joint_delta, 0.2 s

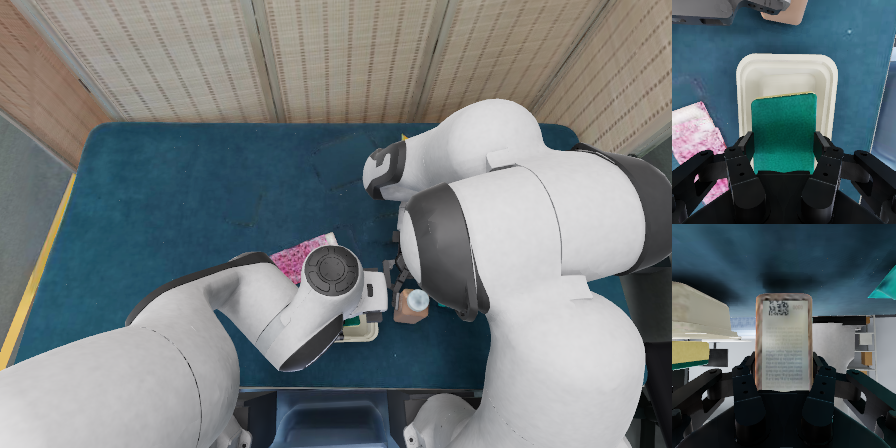R joints 15 33 -12 -125 16 84 -45, 251 -187 84, -94 15 -31, -16 -99 0, 49. L joints -31 -6 -19 -162 -5 156 -1, 243 -28 97, 0 0 -100, -100 -1 0, 59. Camera 125 -34 867, 38 0 -93, -4 -100 -1

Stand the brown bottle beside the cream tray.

R500506501502501504499477 L502518500500511518497499
